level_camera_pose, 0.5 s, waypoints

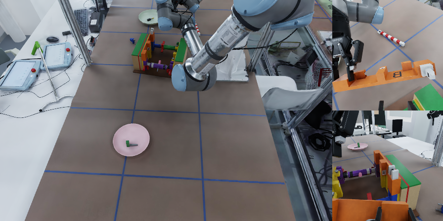R -18 826 1407, -48 46 -75, -84 2 54, 41. L 44 766 1253, 23 81 54, 76 19 -61, 40. Camera 1026, 0 82 58, 100 0 0
R496706602452546425416502554041 L511691563523581554576519439040

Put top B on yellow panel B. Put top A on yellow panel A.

R496706602452546425416501554000 L512694578537574556584498446040
